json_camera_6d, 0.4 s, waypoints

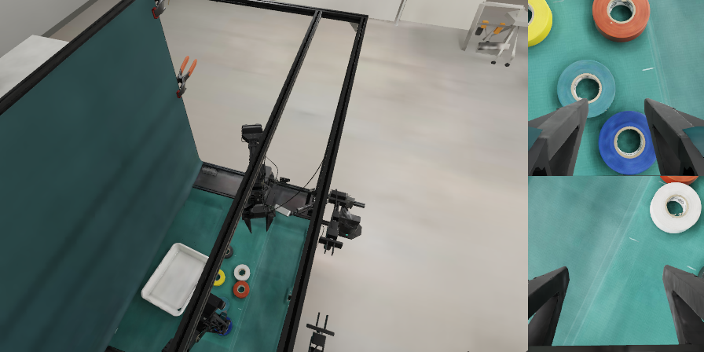R -23 239 1363, 5 95 31, -99 9 -12, 65. L -180 544 1215, 30 3 95, 89 36 -29, 39. Camera 1459, 0 -58 -82
{"right": {"position": [-0.023, 0.239, 1.363], "rotation": [0.145, 0.299, -0.943, -0.988, 0.095, -0.122], "gripper": 0.065}, "left": {"position": [-0.180, 0.544, 1.215], "rotation": [0.356, -0.931, -0.078, 0.885, 0.363, -0.290], "gripper": 0.039}}

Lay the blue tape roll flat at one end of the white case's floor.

{"right": {"position": [0.005, 0.215, 1.373], "rotation": [0.219, 0.523, -0.824, -0.973, 0.180, -0.144], "gripper": 0.065}, "left": {"position": [-0.166, 0.571, 1.216], "rotation": [0.484, -0.857, 0.175, 0.852, 0.417, -0.316], "gripper": 0.039}}
